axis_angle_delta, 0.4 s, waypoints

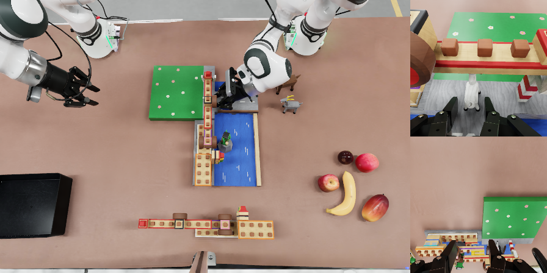R 444 -357 305, -4 50 -86, -100 -2 3, 47. L 339 63 57, 0 -72 -69, -100 -1 1, 40. Camera 855 34 1047, -33 -1 -94, 0 100 -2

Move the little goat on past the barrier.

right position: -2.0 5.5 -3.3; rotation: 0.90 -0.26 -0.34 4.8; gripper: 4.7
left position: -0.2 0.8 1.4; rotation: -0.96 -0.11 -0.27 0.4; gripper: 4.9
